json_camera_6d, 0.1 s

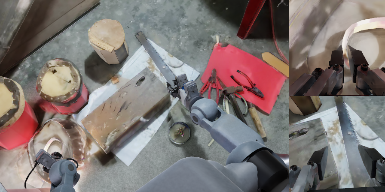R 124 -67 1381, -31 -42 85, 91 -40 14, 48. L -430 278 1399, -46 -1 89, 55 -79 28, 8. Camera 1452, 0 -33 -95
{"right": {"position": [0.124, -0.067, 1.381], "rotation": [-0.283, -0.816, -0.504, 0.906, -0.399, 0.138], "gripper": 0.048}, "left": {"position": [-0.430, 0.278, 1.399], "rotation": [-0.702, -0.614, -0.362, 0.548, -0.790, 0.276], "gripper": 0.008}}

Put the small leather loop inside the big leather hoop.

{"right": {"position": [0.124, -0.067, 1.381], "rotation": [-0.284, -0.815, -0.505, 0.906, -0.400, 0.137], "gripper": 0.048}, "left": {"position": [-0.429, 0.280, 1.408], "rotation": [-0.700, -0.615, -0.362, 0.550, -0.788, 0.276], "gripper": 0.000}}
